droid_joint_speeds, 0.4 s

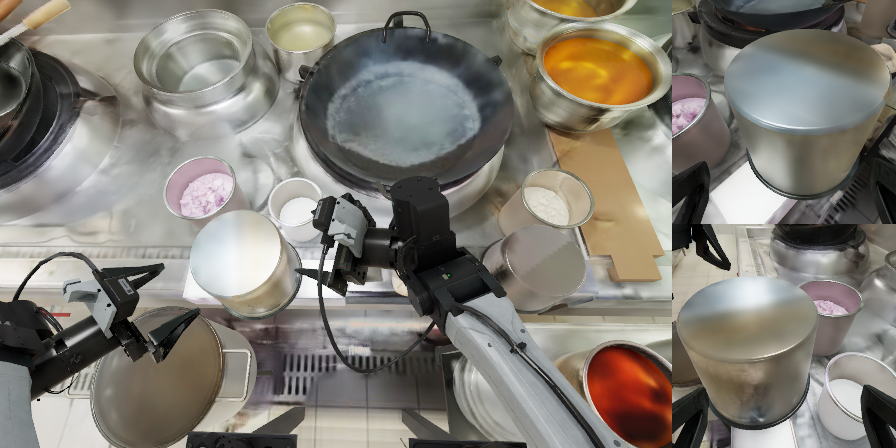R joints 22 88 66 -10 -51 -29, 334 62 247, 21 92 -34, 98 -21 5, 95. L joints 49 81 67 -81 65 97, 258 278 231, 67 -61 -42, -69 -73 -4, 97. Camera 152 -2 709, 42 5 -91, 2 -100 -5

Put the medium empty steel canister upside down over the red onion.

[0.08, 0.08, -0.09, 0.21, 0.03, 0.05, 0.03, -0.11, -0.07, -0.21, 0.33, 0.02, -0.21, 0.01]
